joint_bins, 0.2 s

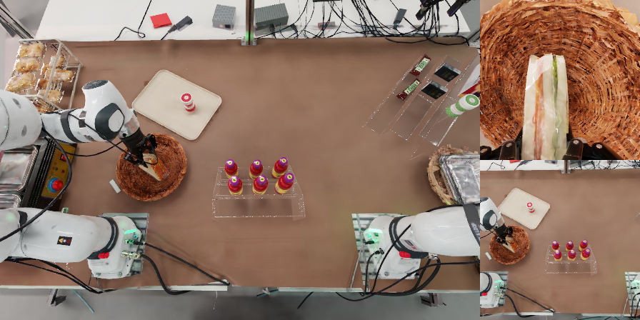R joints -9 -4 -6 -158 -16 134 -64, 283 -108 91, -34 -10 -94, 84 -48 -25, 45. Camera 2 -492 932, 32 2 -95, 1 -100 -2

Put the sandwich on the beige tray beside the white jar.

130 108 129 134 133 102 123 14
